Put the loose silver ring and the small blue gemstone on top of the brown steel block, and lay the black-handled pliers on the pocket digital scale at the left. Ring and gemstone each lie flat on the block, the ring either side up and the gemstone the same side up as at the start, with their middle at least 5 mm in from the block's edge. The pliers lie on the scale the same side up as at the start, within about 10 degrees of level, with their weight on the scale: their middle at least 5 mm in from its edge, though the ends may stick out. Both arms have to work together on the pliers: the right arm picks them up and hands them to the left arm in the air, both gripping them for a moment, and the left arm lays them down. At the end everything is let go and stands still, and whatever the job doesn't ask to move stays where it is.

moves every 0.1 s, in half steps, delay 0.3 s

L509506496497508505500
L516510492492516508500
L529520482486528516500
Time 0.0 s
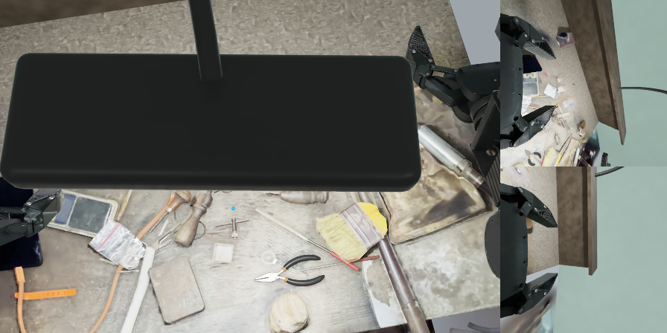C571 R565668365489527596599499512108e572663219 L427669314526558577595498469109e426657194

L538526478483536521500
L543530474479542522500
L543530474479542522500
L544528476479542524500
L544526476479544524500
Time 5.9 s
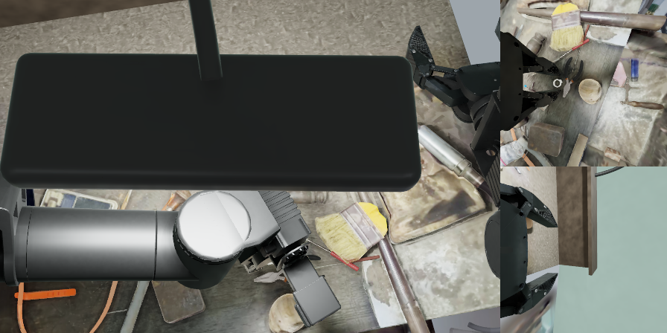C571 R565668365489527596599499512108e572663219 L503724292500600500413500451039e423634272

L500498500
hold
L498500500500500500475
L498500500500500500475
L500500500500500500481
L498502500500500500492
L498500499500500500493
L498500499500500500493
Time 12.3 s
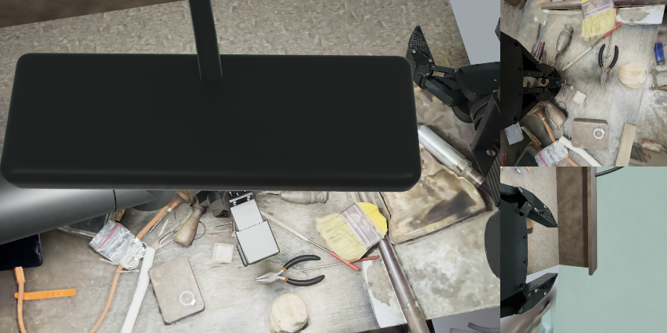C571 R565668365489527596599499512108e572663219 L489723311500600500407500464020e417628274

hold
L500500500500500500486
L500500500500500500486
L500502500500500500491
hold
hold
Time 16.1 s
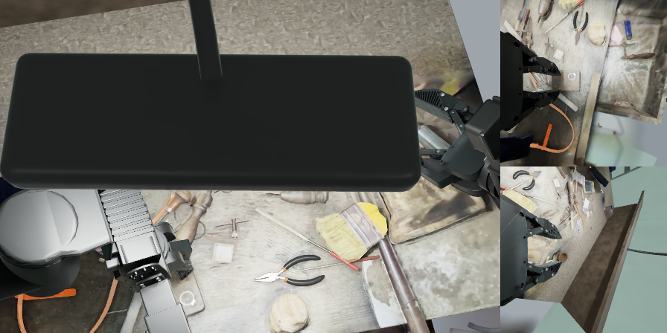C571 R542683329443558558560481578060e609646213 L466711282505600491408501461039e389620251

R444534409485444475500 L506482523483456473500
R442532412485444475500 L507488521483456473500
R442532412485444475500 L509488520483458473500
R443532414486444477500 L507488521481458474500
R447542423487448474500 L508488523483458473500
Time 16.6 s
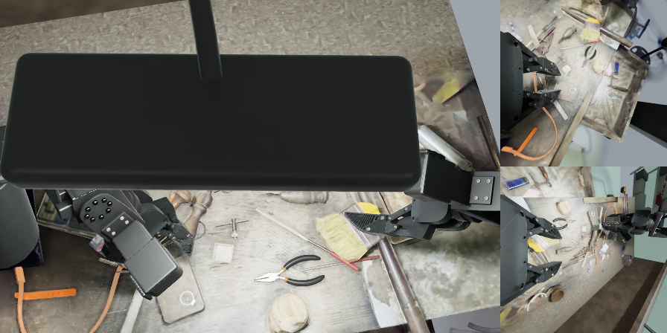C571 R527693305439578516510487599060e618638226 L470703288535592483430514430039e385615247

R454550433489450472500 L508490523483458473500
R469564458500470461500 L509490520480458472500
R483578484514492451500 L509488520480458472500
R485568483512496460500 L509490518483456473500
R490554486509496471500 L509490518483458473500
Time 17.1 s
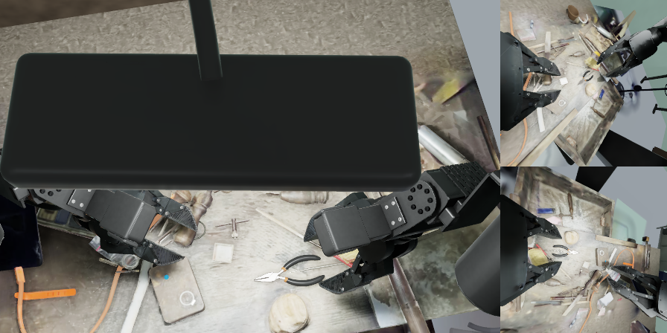C571 R518706287463592488468500595060e610639243 L474699294564576487465514407039e382615242

R500538498507498480500 L507492513483466475500
R499526496502498485500 L505494513487470481500
R500512500502500491500 L502498510490478486500
R498504500 L501498506492486492500
L500500502495492497500
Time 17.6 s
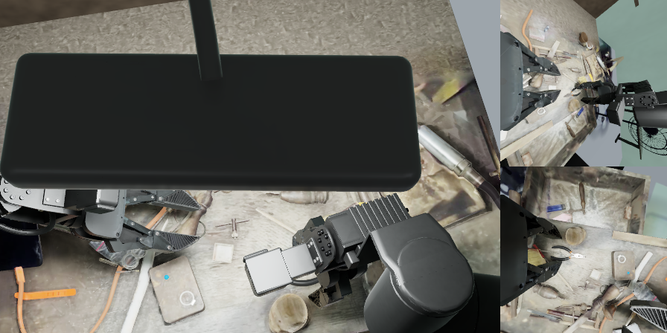C571 R516719285488599495467501594060e597644253 L477695299582558503501504400039e381615237

hold
hold
hold
hold
R497502505
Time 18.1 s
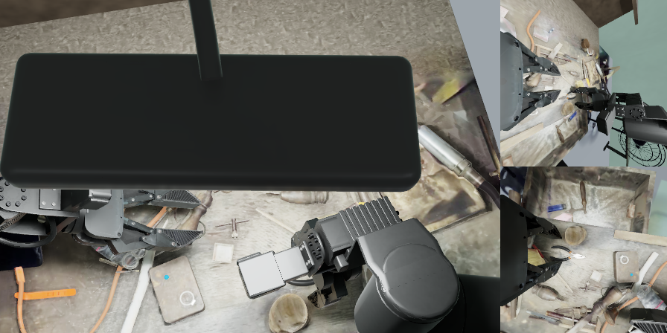C571 R516719285489599496467501594060e595644254 L478695299583555507508500400039e381616236

R494506510500502500500
R496504507
R498506507
R495510505500502502500
R497514503
R498516499
R500510498
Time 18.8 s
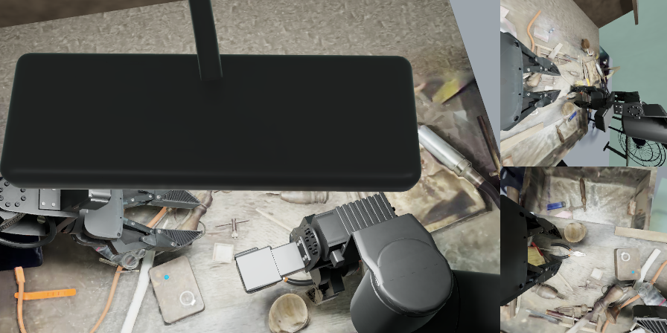C571 R515721288489599497468500595060e594645255 L478695299583555507508500400039e381615236

R500508498
R500510498
R499510496
R499506496
R498506499
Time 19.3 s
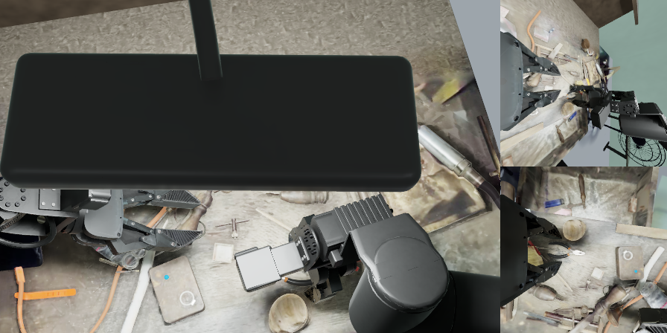C571 R515723288489599497469500595060e594645254 L478695299583555507508500400039e381615236

R498506499
R500506498
R500506498
R500506498
R500500500
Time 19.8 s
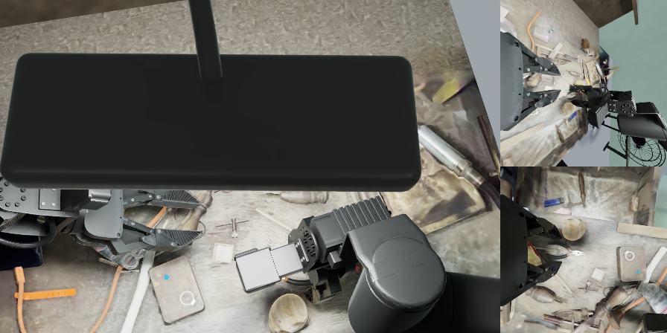C571 R515725287489599496469500595060e594646253 L478695299583555507508500400039e381615236

hold
R500498500
hold
R500500498500500500460
R500500498500500500460
R500500500500500500460
R502502500500500500460
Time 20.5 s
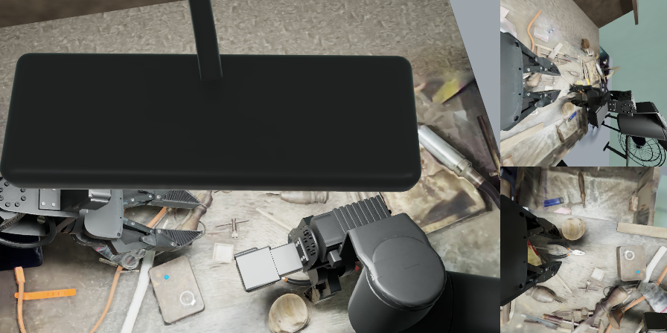C571 R515724287489599496469500595052e594646253 L478695299583555507508500400039e381615236

R502502500500500500460
R502502500500500500460
R502486500 L511500501
R502470500 L521500501
R497440505 L535498501
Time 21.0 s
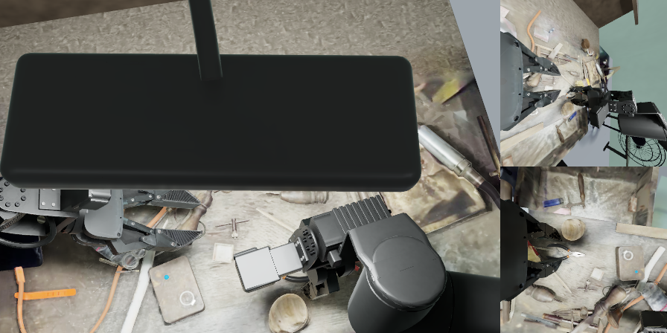C571 R515724287489599496469500595047e594645254 L478695299583555507508500400039e381616236

R496422509 L540498502
R487422536502506501490 L537496501
R480432559502512501490 L533496502
R477452562502512501490 L528496503
R482472552502510500490 L523496502
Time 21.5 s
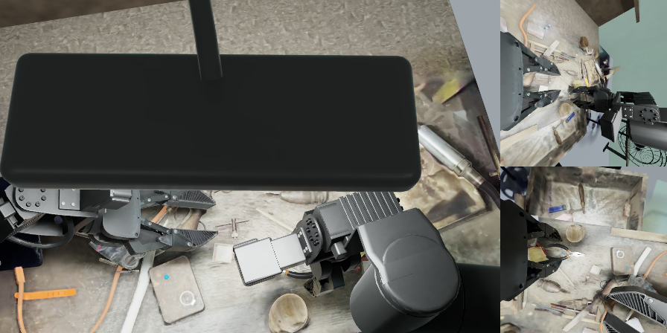C571 R515711289489599495471502596047e593642259 L484695299583555507509499400039e382618237

R488486534500506500490 L517496504
R492490525500504502490 L516496504
R495494514e497488513 L511496503
R497498505e499488513 L505496505
R501496504 L503496505
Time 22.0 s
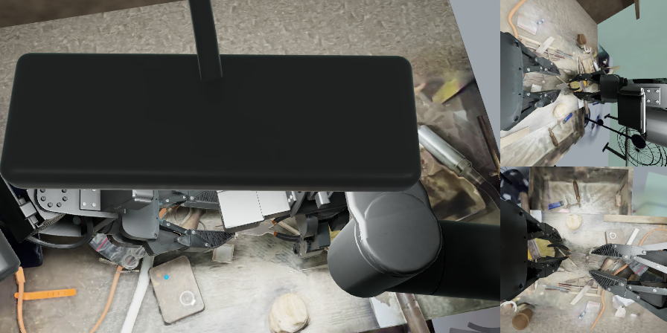C571 R511704300489599497478501598047e588639266 L489696299583555506508499400039e384620239

L503496503
L501496504
L501498504
L503498503
hold
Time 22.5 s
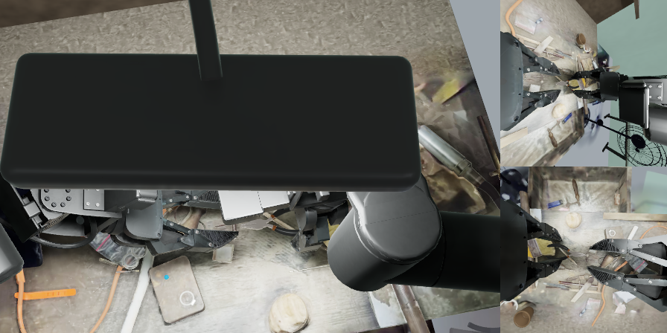C571 R511704301488599497478500598047e588637267 L490695299583555507508499400039e384621239

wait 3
L516510498500498500500
L534520497500494500500
L544526493500494498500
L544528487
L531524492
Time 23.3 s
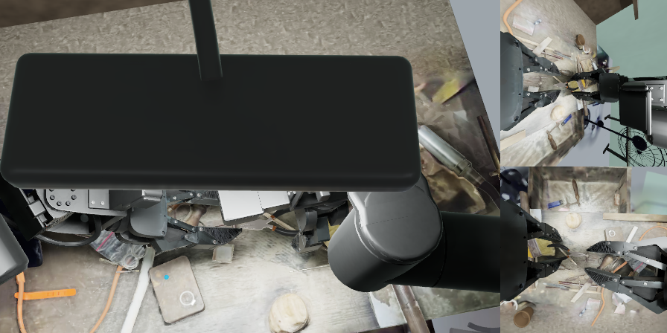C571 R511703301488599497478500598047e588637267 L493697301583555509511501401039e385623240

L521518495
L509512496
L505508495
L501506496
L500504494
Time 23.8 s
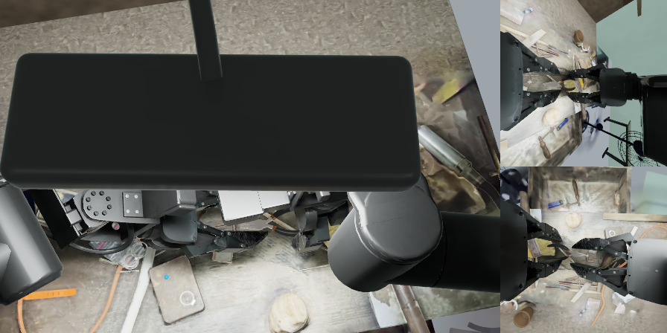C571 R511703301488599497478500598047e588637267 L500701300583554510511501401039e389628241

L499504494
L499504494
L499502496
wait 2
L500500500500498500461
L500500500500498500461
L500500498500500500472
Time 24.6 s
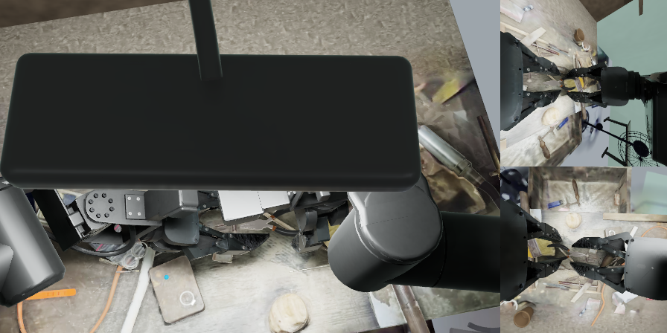C571 R511703301488599497478500598047e588637267 L500701299583554510511500401039e389629241

L500500500500500500486
L500500500500500500486
L500500500500500500486
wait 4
R500500500500500500517
R500500500500500500517
R500500500500500500515
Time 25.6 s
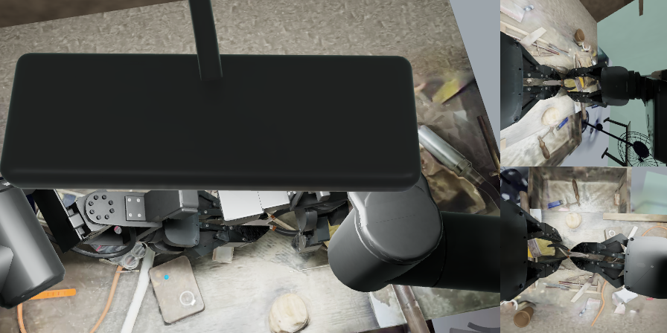C571 R511703301488599497478500598047e588637267 L500701299583554510512500401015e389629241

R500500500500500500507
hold
hold
hold
hold
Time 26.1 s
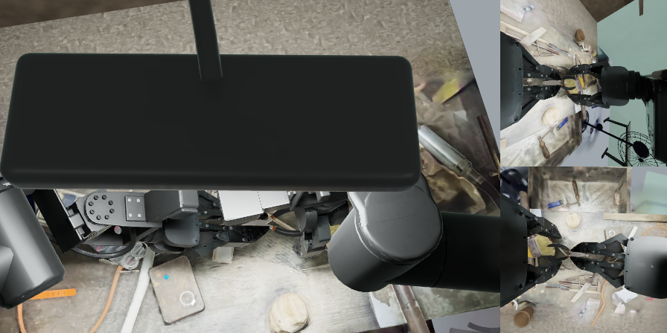C571 R511703301488599497478500598062e589637267 L500701299583554510512500401015e388628240

R507478502 L486500502500492500490
R516454504 L471500501500486500490
R545444515 L444500500500474500490
R574446522 L424500501500462500490
R576458522e566452493 L402504496498454500490
R561468519e554456494 L393502494498450500490
R544474518 L385504494498448500490
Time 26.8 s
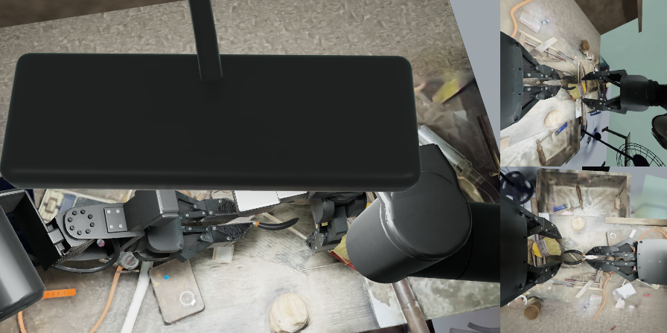C571 R519694302488599497478501598062e595632268 L489701301580554526531501405015e384622234

R532482512 L386504492498448499490
R514492505 L386506492498448500490
R504498501 L388506492498448500490
Re502486510 L388506490498446499490
Re502484510 L388508490498446499490
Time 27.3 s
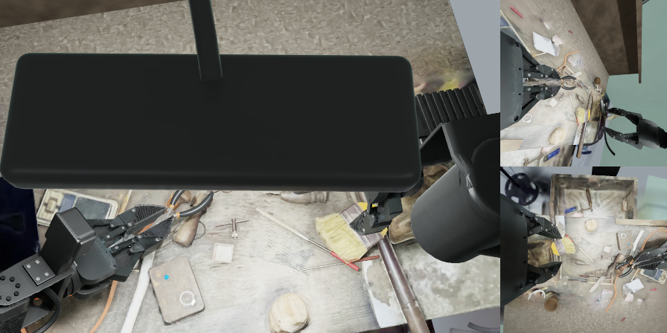C571 R529689306488599497479500598062e605625266 L460701302558554561572501431015e376608223

R503498503 L401530492496456501490
L412550496496464501490
L444558498498480500490
L470562497500494500490
L486546502
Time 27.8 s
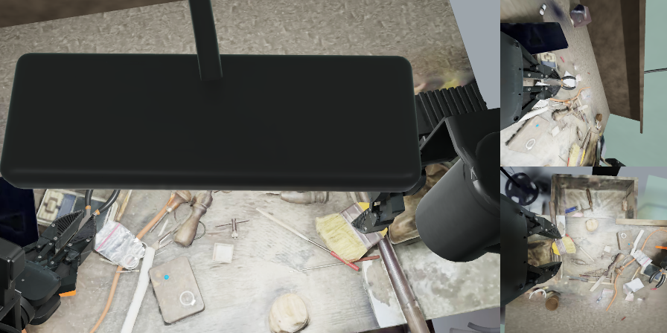C571 R529688306488599497478500598062e606623267 L433705302528554579594500467015e375605220

L490534502
L497518503
Re500488508 L498514500
Re500488508 L498506500
hold
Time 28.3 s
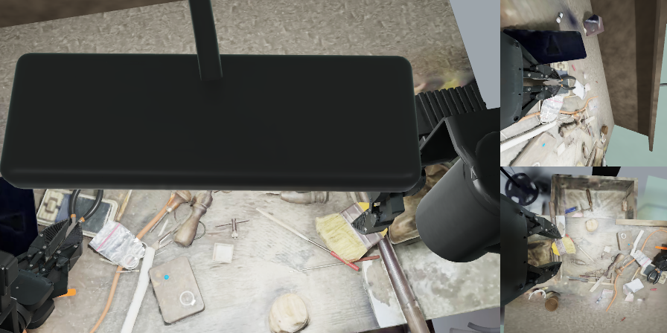C571 R529688306488599497478500598062e606623267 L428716302525555580595500470015e377612219

hold
hold
hold
hold
hold
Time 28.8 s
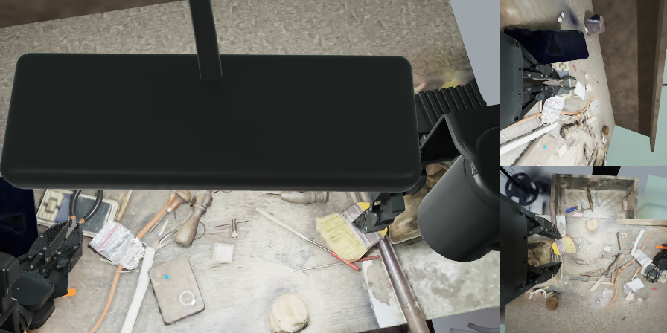C571 R529688306488599497478500598062e606621267 L428717302525554580595500470015e378614218

hold
L502500500500500500515
L502500500500500500515
L500500500500500500512
L500500500500500500505
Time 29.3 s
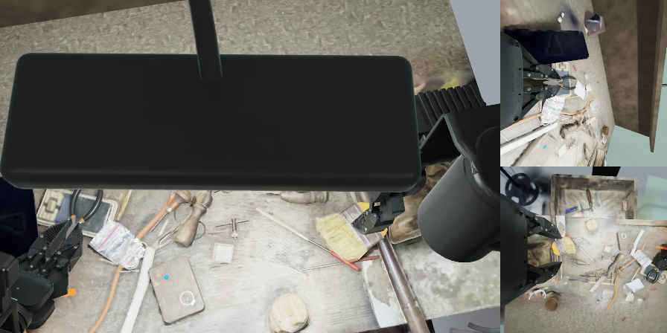C571 R529689306488599497478500598062e606621267 L428717302525554580595500470016e378614218

hold
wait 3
L499480494
L497460488
L491440480
L491430473
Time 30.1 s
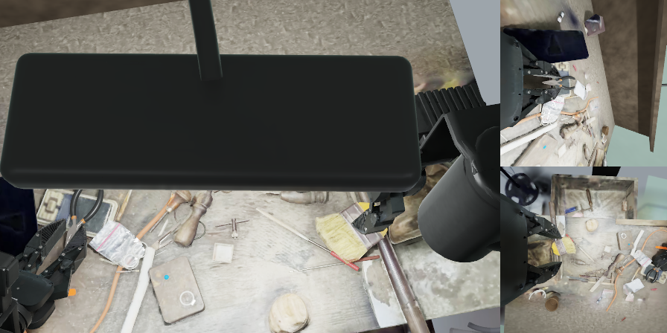C571 R529689306488599497478500598062e606621267 L428715301526554580595500470028e377611219

L492444475
L495460479
L497482486
L499496494
hold
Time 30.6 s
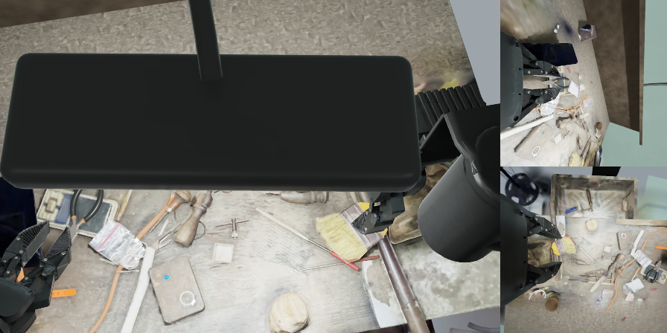C571 R529689306488599497478500598062e606621267 L427701297526554580595500470028e374599219

hold
hold
hold
hold
hold
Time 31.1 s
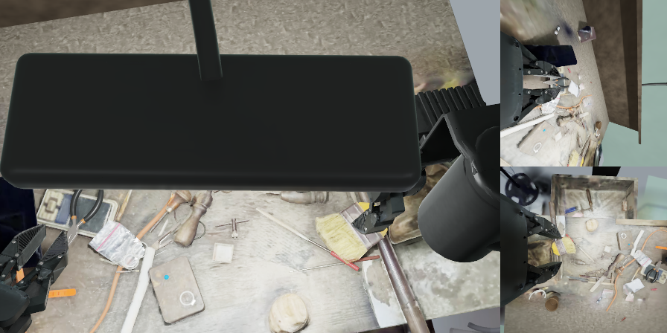C571 R529689306488599497478500598062e606621267 L427700296526554580595500470028e374597220

hold
hold
hold
hold
hold
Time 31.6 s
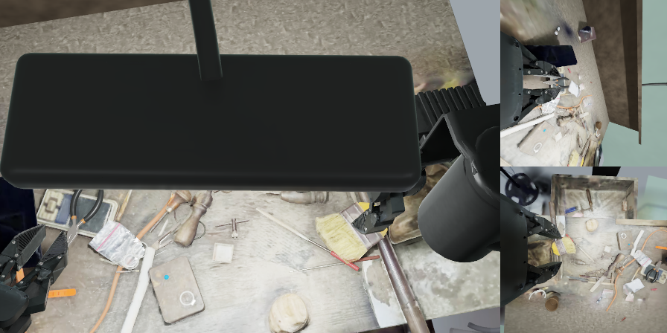C571 R529689306488599497478500598062e606621267 L426700296525554580595500470028e374597220

hold
hold
hold
hold
hold
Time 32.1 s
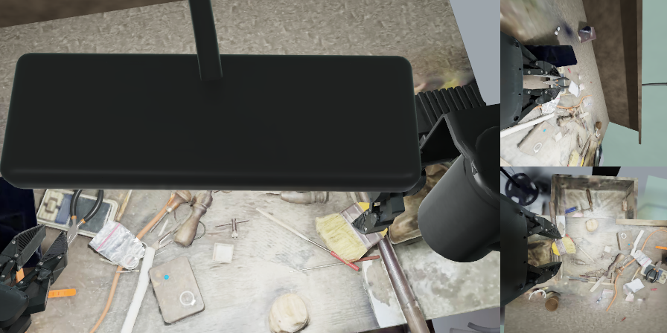C571 R529689306488599497478500598062e606621267 L426700296525554580595500470028e374597220

done
